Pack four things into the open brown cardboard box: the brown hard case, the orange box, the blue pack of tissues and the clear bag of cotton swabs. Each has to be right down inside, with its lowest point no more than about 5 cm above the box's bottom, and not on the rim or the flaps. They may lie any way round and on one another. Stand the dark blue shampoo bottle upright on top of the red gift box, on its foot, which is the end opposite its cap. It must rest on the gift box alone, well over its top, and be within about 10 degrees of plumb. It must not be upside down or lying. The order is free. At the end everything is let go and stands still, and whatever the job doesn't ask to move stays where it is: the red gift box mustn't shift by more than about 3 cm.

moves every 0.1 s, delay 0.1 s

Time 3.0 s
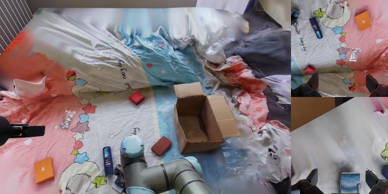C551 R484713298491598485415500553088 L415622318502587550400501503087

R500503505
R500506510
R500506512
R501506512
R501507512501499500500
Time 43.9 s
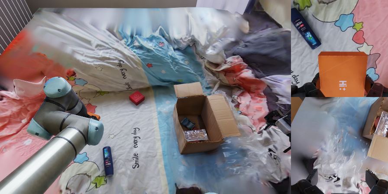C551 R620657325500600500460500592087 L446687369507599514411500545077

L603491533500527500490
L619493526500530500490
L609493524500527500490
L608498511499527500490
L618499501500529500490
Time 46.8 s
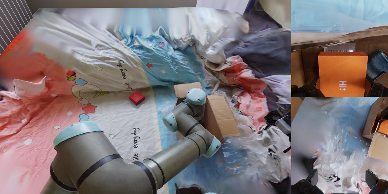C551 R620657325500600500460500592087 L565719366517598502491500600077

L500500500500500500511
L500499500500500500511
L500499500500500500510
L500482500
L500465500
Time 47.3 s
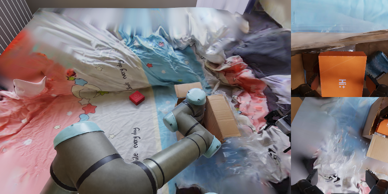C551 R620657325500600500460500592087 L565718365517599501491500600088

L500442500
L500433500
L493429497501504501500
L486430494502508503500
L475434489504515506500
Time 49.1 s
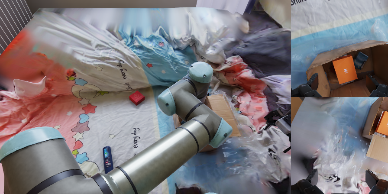C551 R620657325500600500460500592087 L548679359508599508524491597088

L453515483507519505500
L446518480508522506500
L440521477508523507500
L434524474509524508500
L430524471508524509500
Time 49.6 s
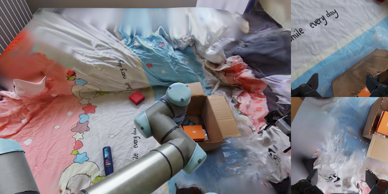C551 R620657325500600500460500592087 L523688350503598518555484582088

L427526468508525510500
L425526467507525510500
L424527466507525511500
L425527465507523511500
L428526466506522511500
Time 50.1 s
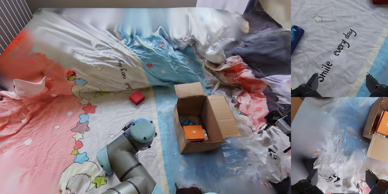C551 R620657325500600500460500592087 L490701336496595529584487553088

L433525467505520510500
L439522470504518510500
L445519473504515509500
L455515478503512507500
L467511484502509505500
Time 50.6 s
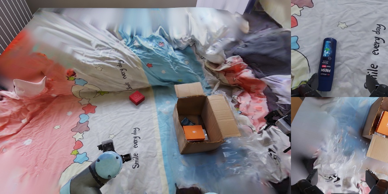C551 R620657325500600500460500592087 L463711323491592538596498528088

L480507490502505503500
L491503496
L497501499
hold
hold
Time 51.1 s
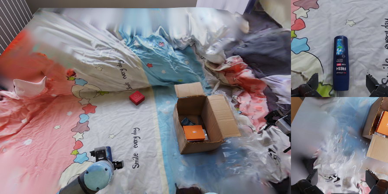C551 R620657325500600500460500592087 L458713321490591540597500523088

hold
L499501503
L498503507
L497506511
L497508513
L497509514
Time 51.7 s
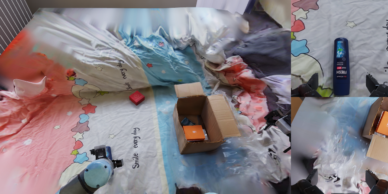C551 R620657325500600500460500592087 L457715324490591540597500524088

L497508514
L497510512
L497512510
L498514508
L498512508
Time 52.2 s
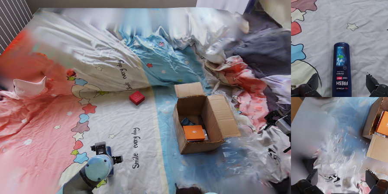C551 R620657325500600500460500592087 L455720329490591540597500524088

L499513505
L500514502
L500514500
L500511500
L500507500499501500460
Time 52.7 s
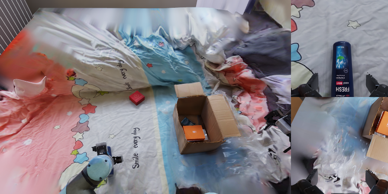C551 R620657325500600500460500592087 L455725331490591540597500524088

L500505499499501500460
L500502499500501500460
L501501500500500500460
L500500500500500500460
L500500500500500500460
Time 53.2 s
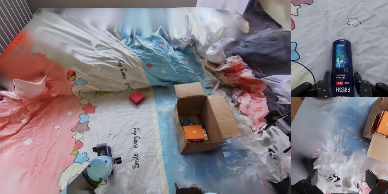C551 R620657325500600500460500592087 L455726330491591539597500523043

L500500500500500500460
L500500500500500500460
L500487500500500500460
L500475500
L501451500499497496490
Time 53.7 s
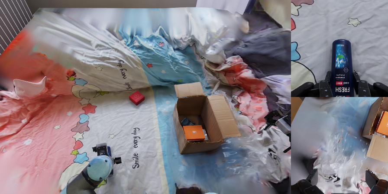C551 R620657325500600500460500592087 L455723330490591539597500523042

L501439500497494493490
L502429501495489488490
L501430500494487485490
L501455500496491489490
L500479500499496495490
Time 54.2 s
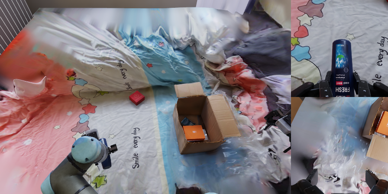C551 R620657325500600500460500592087 L455695330501595532592487537042

hold
hold
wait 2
L502499502500499499490
L508498507500496496490
L516495516500492492490
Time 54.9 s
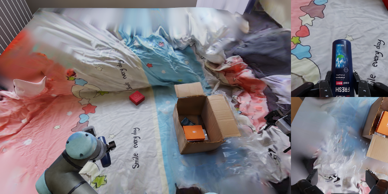C551 R620657325500600500460500592087 L456695331501595532591486538042

L525492525499488488490
L531489535499484484490
L537489543498481481490
L540488552498477477490
L543488559497476475490
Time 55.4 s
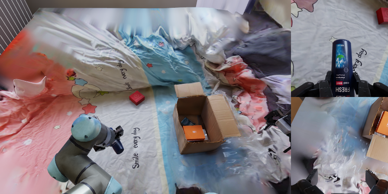C551 R620657325500600500460500592087 L471691346517593532573466559042

L543488565496474473490
L542489571495474472490
L538490575494474470490
L534492578493475469490
L528495578491476468490
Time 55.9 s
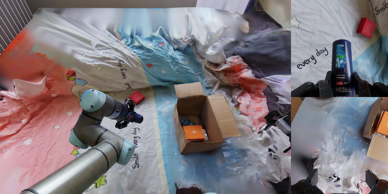C551 R620657325500600500460500592087 L489686378543583537524450583042

L521499577490477469490
L513502574490479469490
L507505569490481470490
L501508563489484471490
L496511556489487474490
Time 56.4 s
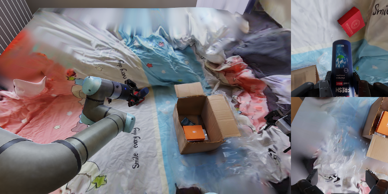C551 R620657325500600500460500592087 L496687410565563542474466590042

L491513548489489476490
L488514540490491478490
L486514532491493480490
L486513525493495484490
L487512519494496487490
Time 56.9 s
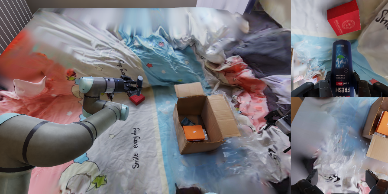C551 R620657325500600500460500592087 L492692427578546543455492589042

L489510513495497491490
L493507508497498494490
L496503503
hold
hold
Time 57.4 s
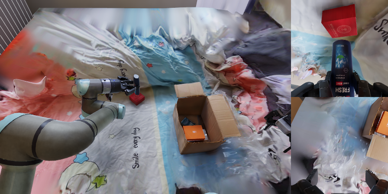C551 R620657325500600500460500592087 L489695431580541544452500588042

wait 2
L501506500
L502512500
L502512500
L502510501
L501509501
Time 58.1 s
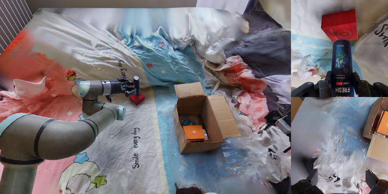C551 R620657325500600500460500592087 L489698431580541544452500588042

L501510500
L501508500
L501505500
L501504500
L501501500500500500540
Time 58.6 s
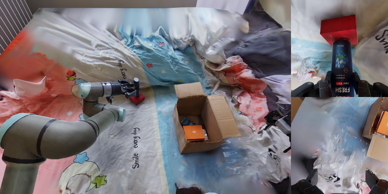C551 R620657325500600500460500592087 L489701431580541544452500588042

L501501500500500500540
L501500500500500500540
L501500500500500500539
L493489495500500500526
L484477491500500500514
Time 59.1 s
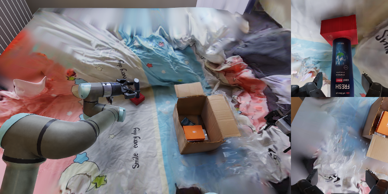C551 R620657325500600500460500592087 L489701431580541544452500588087

L471459483
L465450481
L462445478
L462445479
L475464486
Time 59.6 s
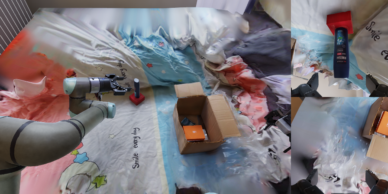C551 R620657325500600500460500592087 L475681423580541544452500588087

L489483493
hold
hold
hold
hold
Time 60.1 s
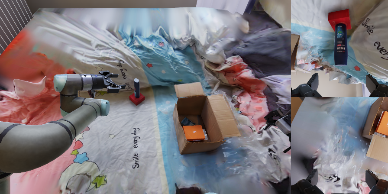C551 R620657325500600500460500592087 L472677421580541544452500588087

hold
hold
hold
hold
hold
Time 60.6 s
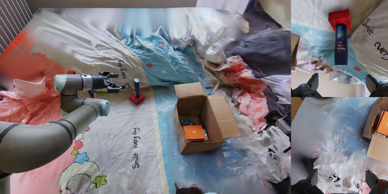C551 R620657325500600500460500592087 L472677421580541544452500588087

hold
hold
hold
hold
hold
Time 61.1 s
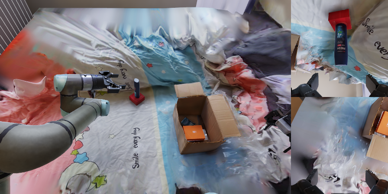C551 R620657325500600500460500592087 L472677421580541544452500588087

done
